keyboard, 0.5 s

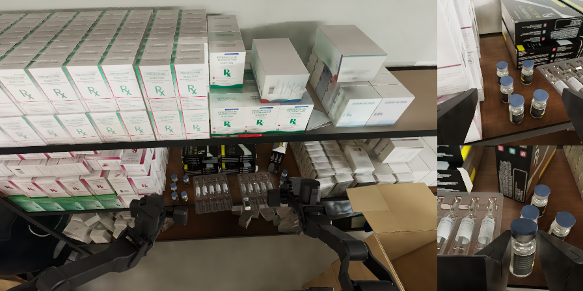R 261 769 452, -9 55 83, 99 0 10, 16. L -184 727 385, 14 38 92, 99 1 -15, 69. Camera 853, 0 75 66, 100 0 0

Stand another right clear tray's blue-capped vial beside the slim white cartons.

R> d26 f12 w3 i11 j1 x14 L> x1
